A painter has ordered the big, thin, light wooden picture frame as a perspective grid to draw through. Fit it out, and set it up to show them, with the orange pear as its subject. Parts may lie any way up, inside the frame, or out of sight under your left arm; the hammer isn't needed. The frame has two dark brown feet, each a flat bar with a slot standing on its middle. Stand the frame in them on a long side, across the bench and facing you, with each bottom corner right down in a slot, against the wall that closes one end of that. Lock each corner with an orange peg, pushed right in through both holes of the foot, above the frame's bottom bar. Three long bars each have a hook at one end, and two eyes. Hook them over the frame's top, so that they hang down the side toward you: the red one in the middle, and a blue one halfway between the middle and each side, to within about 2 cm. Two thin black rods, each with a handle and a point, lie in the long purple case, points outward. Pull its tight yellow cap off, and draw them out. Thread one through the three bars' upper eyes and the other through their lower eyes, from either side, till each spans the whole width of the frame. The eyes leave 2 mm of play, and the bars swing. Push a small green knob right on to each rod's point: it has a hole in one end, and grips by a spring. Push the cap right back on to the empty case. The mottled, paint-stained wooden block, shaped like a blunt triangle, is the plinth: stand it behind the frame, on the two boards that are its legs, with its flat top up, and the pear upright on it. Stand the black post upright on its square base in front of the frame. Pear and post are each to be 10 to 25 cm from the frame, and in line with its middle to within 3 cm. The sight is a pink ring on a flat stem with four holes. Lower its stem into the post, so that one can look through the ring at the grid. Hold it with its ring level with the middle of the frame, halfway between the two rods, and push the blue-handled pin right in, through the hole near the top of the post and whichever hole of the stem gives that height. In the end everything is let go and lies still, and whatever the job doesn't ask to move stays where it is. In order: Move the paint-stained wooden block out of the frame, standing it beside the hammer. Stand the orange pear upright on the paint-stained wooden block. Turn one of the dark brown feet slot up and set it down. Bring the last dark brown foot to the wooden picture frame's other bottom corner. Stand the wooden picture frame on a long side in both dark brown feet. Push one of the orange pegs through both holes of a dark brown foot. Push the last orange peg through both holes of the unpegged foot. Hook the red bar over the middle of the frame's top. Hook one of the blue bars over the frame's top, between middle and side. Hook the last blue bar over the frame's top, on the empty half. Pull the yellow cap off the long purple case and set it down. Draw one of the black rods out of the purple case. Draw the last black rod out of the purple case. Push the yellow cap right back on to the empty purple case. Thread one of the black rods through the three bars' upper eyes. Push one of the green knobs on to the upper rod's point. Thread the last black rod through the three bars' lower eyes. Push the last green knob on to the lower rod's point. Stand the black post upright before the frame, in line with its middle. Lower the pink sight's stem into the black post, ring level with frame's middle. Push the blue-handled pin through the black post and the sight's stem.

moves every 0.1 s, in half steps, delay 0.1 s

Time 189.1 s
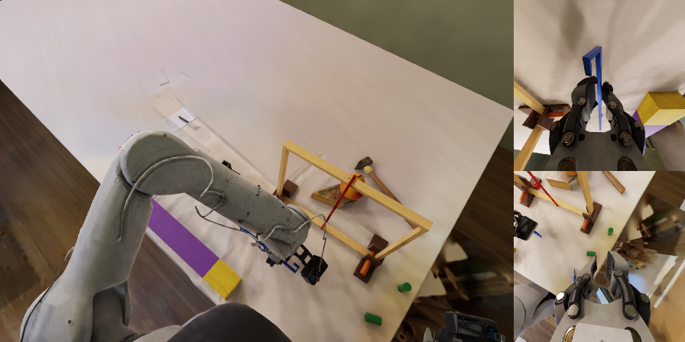C560 R590668256513571569598501481017e577636135 L515715303500600499436499423007e456601317

L502508499
hold
hold
hold
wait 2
R500500500500500500506 L503498501500502500514
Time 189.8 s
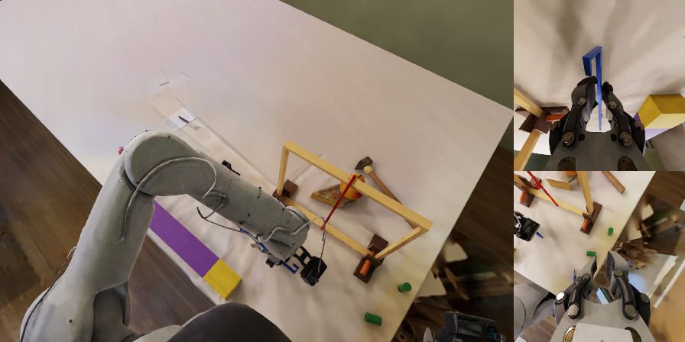C560 R590668256513571569598501481017e577636135 L515716303500600499436500423007e456602317

R500500500500500500506 L503500501500502500510
L500500500500500500508
hold
hold
hold
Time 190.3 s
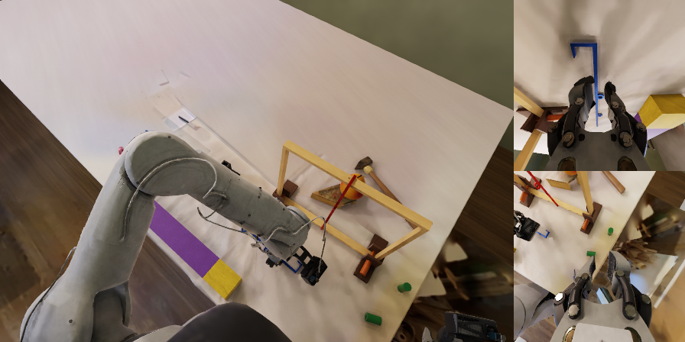C560 R590668256513571569598501481022e578634136 L515716303500600500435500424017e456600317

R482506509499494498500 L500482500
R465512520496486497500 L500464500
R437528535493474499500 L501430502
R422536545490468498500 L499408503
R406546554487462498500 L481398528488490486500
R397548558487456496500 L458400549475480477500
